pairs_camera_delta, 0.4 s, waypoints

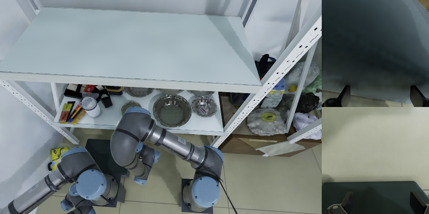R -200 404 1318, -16 54 83, -6 83 -55, 84. L -430 521 1306, 48 -25 84, 80 -28 -54, 86. Camera 1029, 2 -52 -85

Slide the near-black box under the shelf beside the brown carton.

R: position x=+12 y=-2 z=-8 rotation rx=+0.4 ry=+0.6 rz=-0.3 grip=+1 | L: position x=+3 y=-30 z=+17 rotation rx=-0.5 ry=+0.2 rz=+0.4 grip=-1
